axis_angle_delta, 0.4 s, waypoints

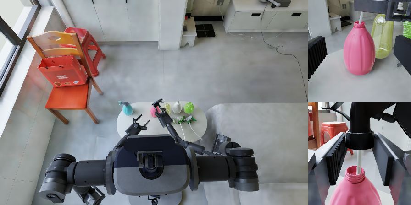R 562 -40 175, 89 45 0, 45 -89 -1, 30. L 465 52 152, 77 -62 -18, -63 -78 2, 73. Camera -91 -18 1497, 46 0 -89, -4 -100 -1

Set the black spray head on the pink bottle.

right position: 0.1 0.8 -2.6; rotation: -0.96 -0.18 0.23 0.5; gripper: 1.4
left position: 0.0 0.0 0.0; gripper: 7.5
